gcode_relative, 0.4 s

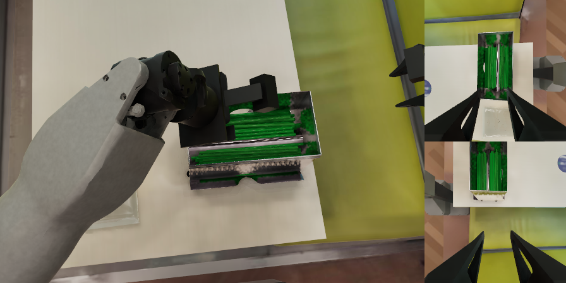R 529 -266 254, 9 44 -89, 100 -1 9, 49. L 503 29 262, 10 -44 -89, -99 -1 -11, 48. Camera 305 96 844, 27 -8 -96, -10 -99 5

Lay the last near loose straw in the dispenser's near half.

T1 G91 G1 X0.0 Y0.0 Z0.0 A0.0 B0.0 C0.0 S50.2
T2 G91 G1 X0.9 Y1.2 Z-0.9 A0.0 B-0.3 C0.3 S49.9
